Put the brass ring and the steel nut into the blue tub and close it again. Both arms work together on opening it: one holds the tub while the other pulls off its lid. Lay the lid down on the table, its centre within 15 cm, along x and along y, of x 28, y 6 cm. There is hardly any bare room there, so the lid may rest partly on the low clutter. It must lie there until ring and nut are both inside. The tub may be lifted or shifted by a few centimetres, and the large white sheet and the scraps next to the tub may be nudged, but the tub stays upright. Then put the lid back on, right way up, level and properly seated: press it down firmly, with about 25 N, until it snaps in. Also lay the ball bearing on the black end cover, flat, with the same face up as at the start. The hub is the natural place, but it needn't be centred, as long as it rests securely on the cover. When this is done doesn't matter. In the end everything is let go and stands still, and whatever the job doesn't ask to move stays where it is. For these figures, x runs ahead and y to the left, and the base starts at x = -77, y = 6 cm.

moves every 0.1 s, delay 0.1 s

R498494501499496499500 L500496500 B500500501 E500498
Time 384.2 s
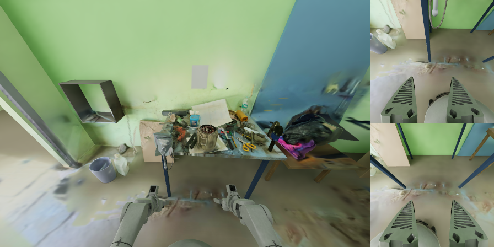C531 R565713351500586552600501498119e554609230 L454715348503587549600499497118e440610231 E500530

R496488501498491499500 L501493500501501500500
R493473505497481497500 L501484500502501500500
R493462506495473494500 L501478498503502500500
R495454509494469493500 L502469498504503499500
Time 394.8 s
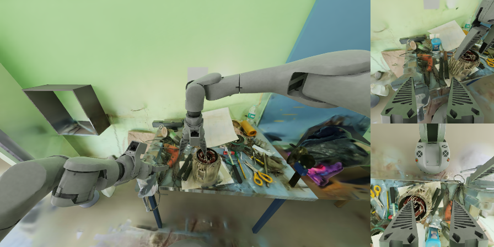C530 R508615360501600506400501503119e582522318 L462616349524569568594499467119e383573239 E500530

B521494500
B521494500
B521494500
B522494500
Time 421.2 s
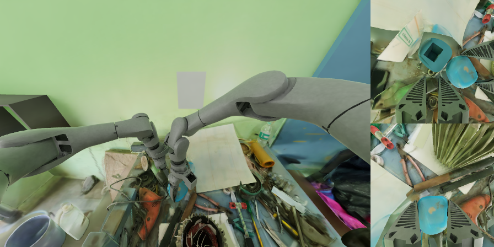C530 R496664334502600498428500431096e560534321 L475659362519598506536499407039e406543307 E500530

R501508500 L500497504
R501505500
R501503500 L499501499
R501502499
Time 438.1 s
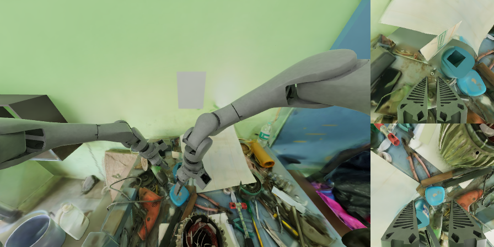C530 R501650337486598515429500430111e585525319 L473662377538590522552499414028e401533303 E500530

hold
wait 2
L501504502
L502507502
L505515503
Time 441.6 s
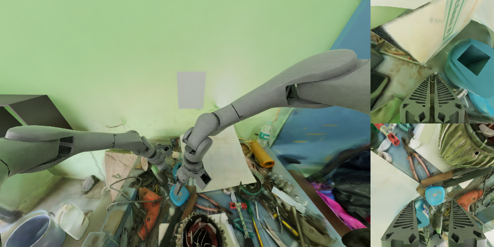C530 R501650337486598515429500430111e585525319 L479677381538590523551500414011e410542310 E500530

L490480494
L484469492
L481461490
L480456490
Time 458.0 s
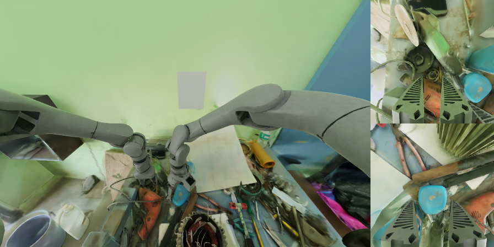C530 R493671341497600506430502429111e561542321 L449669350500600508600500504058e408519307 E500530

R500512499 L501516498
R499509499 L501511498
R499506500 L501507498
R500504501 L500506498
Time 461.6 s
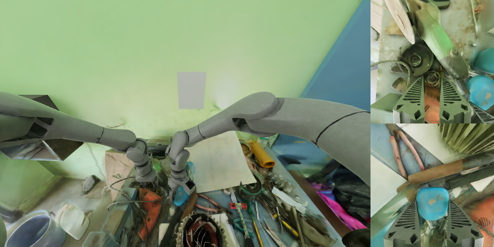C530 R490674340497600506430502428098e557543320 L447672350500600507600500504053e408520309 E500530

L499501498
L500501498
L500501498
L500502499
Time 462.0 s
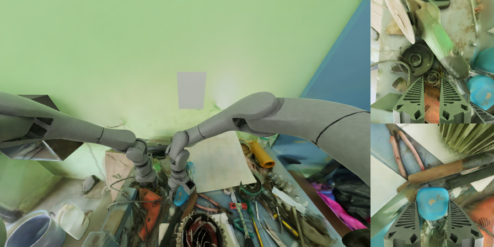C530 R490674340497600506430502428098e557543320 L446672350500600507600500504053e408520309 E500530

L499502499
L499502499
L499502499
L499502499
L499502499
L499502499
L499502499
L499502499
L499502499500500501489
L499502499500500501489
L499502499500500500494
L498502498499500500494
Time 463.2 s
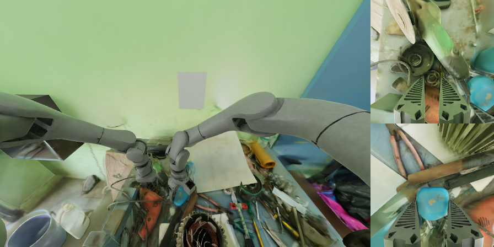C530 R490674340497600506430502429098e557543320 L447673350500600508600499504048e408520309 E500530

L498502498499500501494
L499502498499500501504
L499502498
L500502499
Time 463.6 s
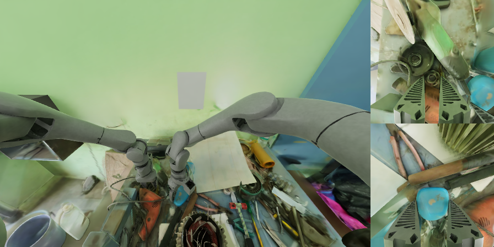C530 R490673340497600506430502429098e557543320 L446673350500600508600500504048e408520309 E500530

hold
L501502499
L501501499
L501501499
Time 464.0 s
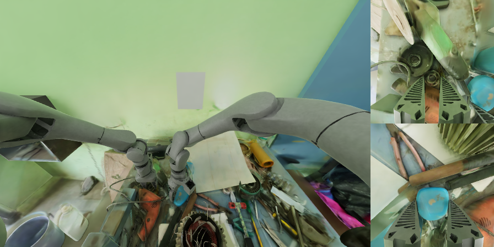C530 R490673340497600506430503429098e557543320 L446673350499600507600501504048e408520309 E500530

L501501499
L501502499 B500500506
L501501499 B500500506
L501501499
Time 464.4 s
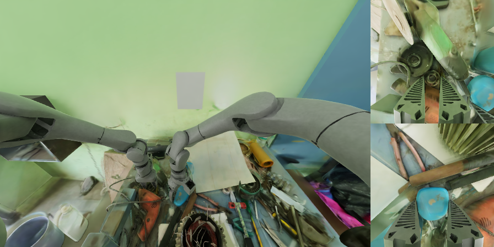C530 R490673340497600506430503428098e557543320 L446673350499600507600501504048e408520309 E500530

hold
hold
hold
hold
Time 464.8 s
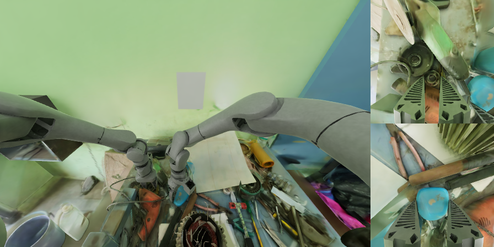C530 R490673340497600506430503429098e557542320 L446673350499600507600500504048e408520309 E500530

R500498500 L500500499
R500496500 L500498499
R500488500 L501492498
R500482500 L500486499
R500471499 L500474500
R500463498 L500466500
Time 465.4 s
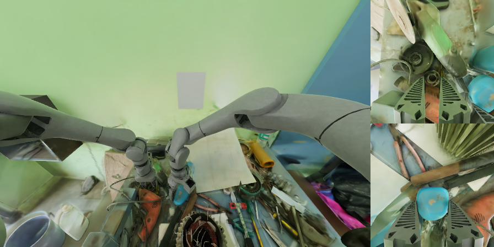C530 R490668339497600506430502429098e558539321 L446669348499600507600500504048e407518308 E500530

R500453497 L498464504501501500500
R501448495 L496466507
R501450498 L491476514501507500500
R502455503e510474499 L488485520501514500500
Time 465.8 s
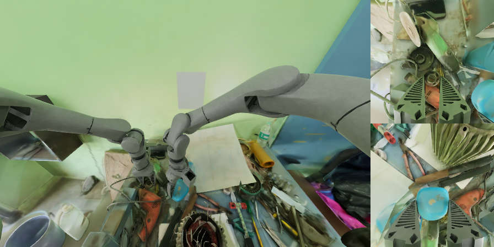C530 R490651336497600505430502429098e561527321 L445658348500600506600500502048e404512304 E500530

R502465510501509500490e509482499 L484493525501517500500
R503473514501518500490 L485496527501517500500
R502483524501524500490 L483499527500516500500
R503491530501527500490 L484500524500516500500
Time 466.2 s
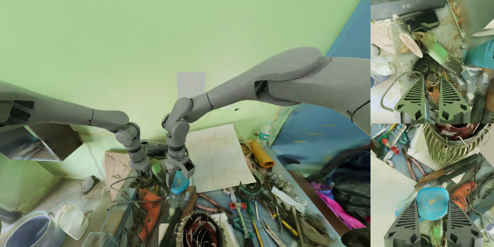C530 R490638339498600505419502441098e564520321 L439655357501600507598500480048e406510305 E500530

R503495535502529500490 L486505520500514500500
R502496534502529500490 L490509517500512500500
R503498533501529500490 L495516510500506500500
R503499532500528500490 L499520505
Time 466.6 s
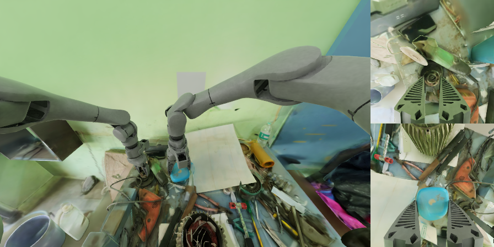C530 R491635351501600507403502477098e564520321 L433658364503600506593500463048e410512309 E500530

R503500531500528500490 L501518504
R503500531501529500490 L501512504
R502506525501523500490 L502505504
R500512519500517500490 L502501505
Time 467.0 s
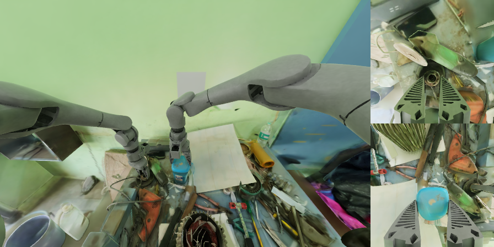C530 R493635364503600507401502516098e562524321 L433665364503600506593500462048e411516311 E500530

R499519508500509500490e490508500 L501499506
R499523502500503500490e492506500 L501498506
R499516501 L501498505
R498510501 L502498505
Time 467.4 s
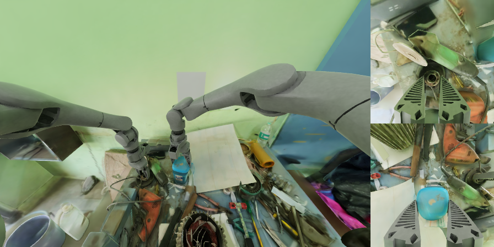C530 R493641367504600506404503527098e559527321 L433665364503600506593500462048e412516311 E500530

R500506499 L502499504
R500504500 L501499503
R500502500
R501502500
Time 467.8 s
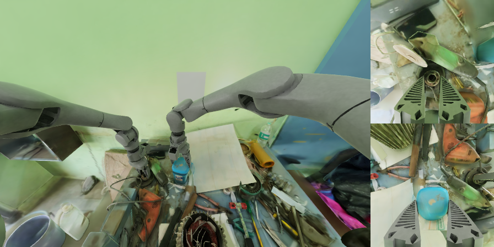C530 R493643367504600506404502527098e558529321 L433665365503600507592500462048e412516311 E500530

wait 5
R500502500 L500501500
R500503501 L500502500
R500506501 L500505499
R499509502501500500490 L501508499
R499510501e495499500 L501509498
R499509501501500499490e495498500 L501509498
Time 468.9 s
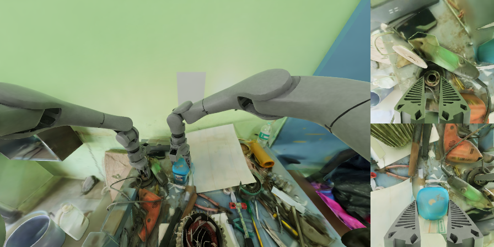C530 R493646367504600507404502526098e558530321 L434666366503600507592500462048e412517311 E500530

R498504502 L500506498
R500504502 L500504498
R500506501 L500503498499501500514
R500507501 L500502498499501500511
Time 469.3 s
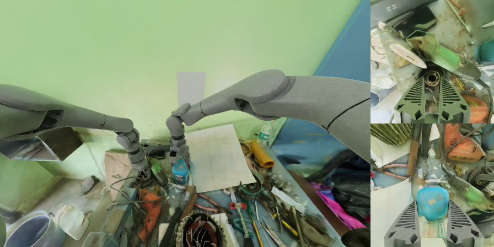C530 R493648367505600507404503526098e556530321 L434668366503600507592500462049e412518312 E500530

R500506501 L499502498499500500508
R500505501 L499502497
R501504500 L500501497
R501504499 L500499498
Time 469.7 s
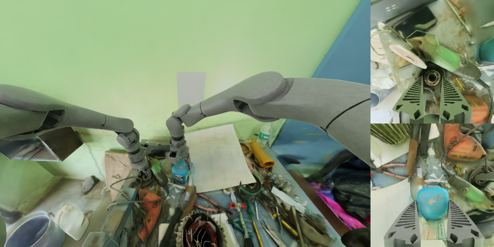C530 R493649368505600508404503527097e556531321 L434668366503600507592500461057e413518312 E500530

R501502499 L500490499
R501499499 L500481500
R501497500 L500472501
R501495500 L501468500
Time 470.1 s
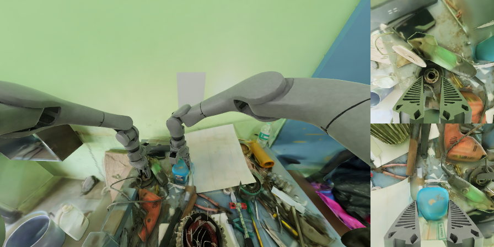C530 R493649368505600508404502526097e556530321 L434663365503600506592500461057e411515310 E500530

R500494500 L506470493504500499509
R499494501 L512473486507500498509e464489469
R499496501 L517478483508499496513e461496465
R498497501e500493501 L518483481508499496509
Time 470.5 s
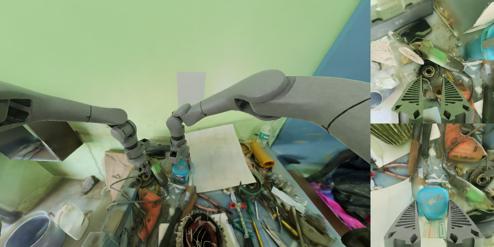C530 R493648368505600508404503526097e556530321 L437652361504599512592501460065e403509303 E500530

R498497500e499493500 L513489486506499497508
R498496502 L510492492504499497505
R498497502 L503496499
R499499501
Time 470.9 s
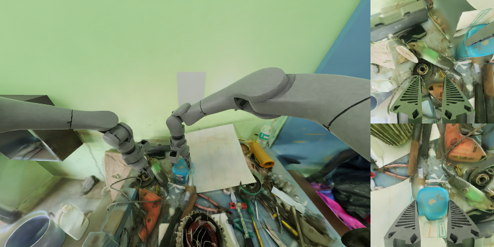C530 R493648367505600507404503526097e556528321 L442648355508598518592500461074e395509294 E500530

L498500503
L499500502
L499500502
L499500502
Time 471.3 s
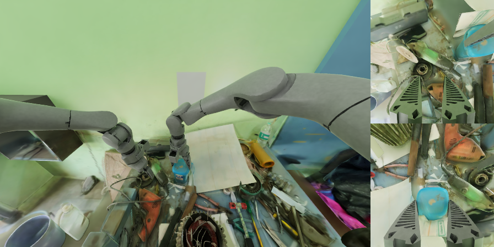C530 R493647368505600508404503526097e556528321 L443648355508598519592500461074e394509293 E500530

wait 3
R499501500
R500503500
R500505500
R500507500
R500507500
R501506500
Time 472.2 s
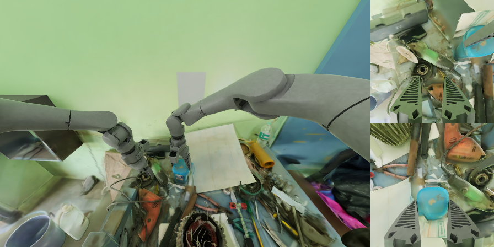C530 R493648368505600508404503527097e556528321 L442648355508598519592500461074e394509293 E500530

R501504499500500500515
R500504499500500500515
R501503499500500500513
R501502501
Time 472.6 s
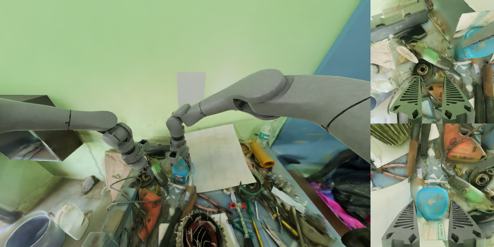C530 R493649367505600507404502526109e556529321 L442648355508598519592500461074e394509293 E500530

R501502500
R501502500
hold
R500498499
R500494500
R500483501
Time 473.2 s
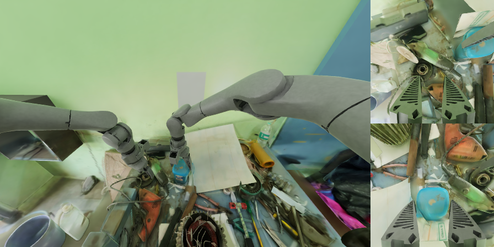C530 R493649367505600508404503527110e556529321 L442648355508598519592500461074e394509293 E500530

R499474501
R498466501500500500505
R499462501500499500505
R499462501500499501507
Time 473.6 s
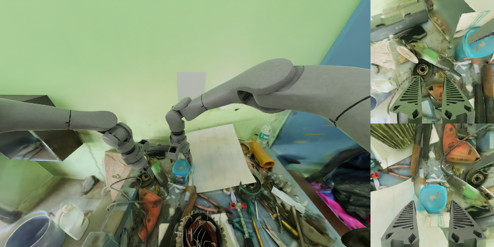C530 R493640367505600508404503527112e557523321 L442648355508598519592500461074e394509293 E500530

R499465501500500501505
R499475501500500500505
R499483500
R498491499e498489498
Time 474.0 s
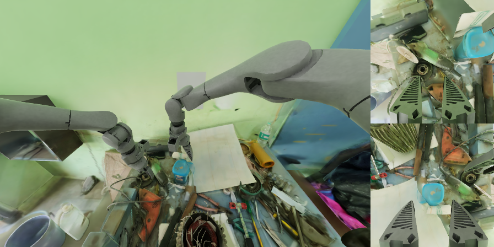C530 R493629368505600508404503527118e559517320 L442648355508598519592500461074e394509293 E500530

R498495499e498491499
R498497501
R498498501
R499498500
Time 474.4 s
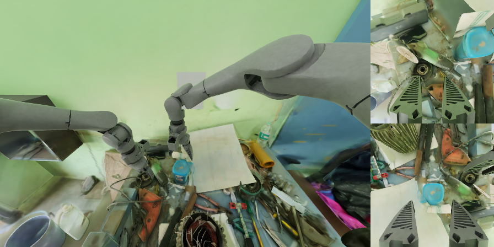C530 R493627368505600508404503527119e558515320 L442648355508598519592500461074e394509293 E500530

hold
hold
hold
hold
hold
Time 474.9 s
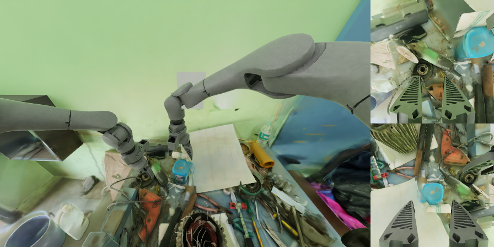C530 R493627368505600508404503526119e558514320 L442648355508598519592500461074e394509293 E500530

hold
hold
hold
hold
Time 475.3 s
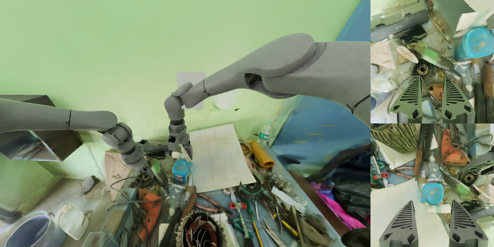C530 R493627367505600508404503526119e558514320 L442648355508598519592500461074e394509293 E500530

hold
hold
hold
hold
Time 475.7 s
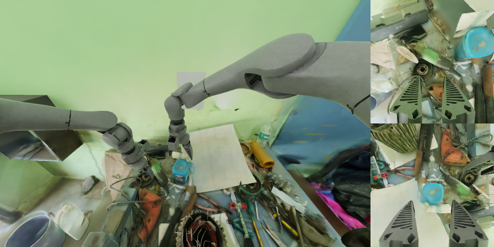C530 R493627367505600508404503526119e558514320 L442648355508598519592500461074e394509293 E500530

hold
hold
hold
hold
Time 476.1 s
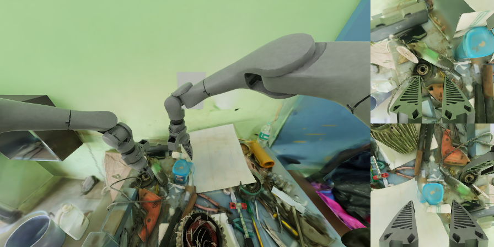C530 R493627367505600508404503526119e558514320 L442648355508598519592500461074e394509293 E500530

done
